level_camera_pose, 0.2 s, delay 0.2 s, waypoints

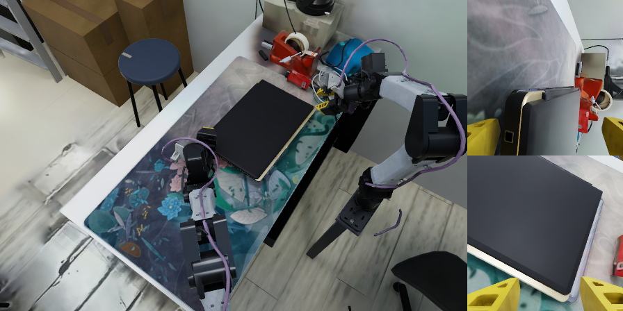R 283 766 651, -74 60 29, 18 -23 96, 43. L -85 840 539, 10 34 93, 12 -94 33, 76. Camera 899, 0 87 50, 100 0 0
R571692413426560529518477596043 L479710385510534593512406533076

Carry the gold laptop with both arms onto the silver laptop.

R571692413426561530519476595043 L480711384515535592511406534076
